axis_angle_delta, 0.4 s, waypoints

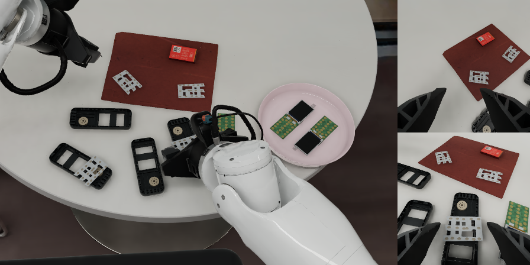R 480 -103 24, 67 23 -70, 33 -94 0, 60. L 631 72 116, 40 -42 -81, -72 -70 0, 45. Camera -1 -16 853, 52 -11 -85, -7 -99 8

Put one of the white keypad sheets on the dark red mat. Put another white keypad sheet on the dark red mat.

right position: 0.0 0.0 -0.8; rotation: 0.59 0.76 -0.28 0.1; gripper: 5.9
left position: 0.0 0.0 0.0; rotation: 0.78 -0.05 0.62 0.4; gripper: 4.5
